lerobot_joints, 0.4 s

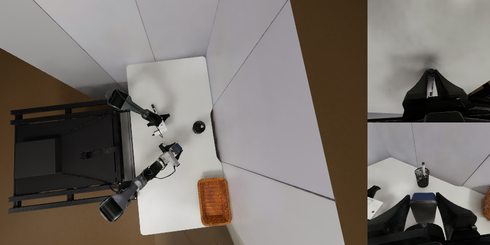R joints 33 93 -40 4 -20 -4, 355 -51 185, 72 51 -47, 58 -82 0, 56. L joints -37 107 -56 6 48 33, 248 157 27, -4 16 -99, -95 -32 -1, 16. Camera 392 -58 1320, 2 14 -99, 99 -13 0
{"right_j1.pos": 33.4, "right_j2.pos": 92.8, "right_j3.pos": -39.7, "right_j4.pos": 3.6, "right_j5.pos": -20.1, "right_j6.pos": -4.1, "right_grip.pos": 56, "left_j1.pos": -36.7, "left_j2.pos": 107.5, "left_j3.pos": -55.7, "left_j4.pos": 6.0, "left_j5.pos": 47.8, "left_j6.pos": 32.6, "left_grip.pos": 16}

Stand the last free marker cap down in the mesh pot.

{"right_j1.pos": 33.4, "right_j2.pos": 92.8, "right_j3.pos": -39.7, "right_j4.pos": 3.6, "right_j5.pos": -20.1, "right_j6.pos": -4.1, "right_grip.pos": 15, "left_j1.pos": -32.9, "left_j2.pos": 87.6, "left_j3.pos": -44.6, "left_j4.pos": 5.5, "left_j5.pos": 30.3, "left_j6.pos": 19.4, "left_grip.pos": 0}
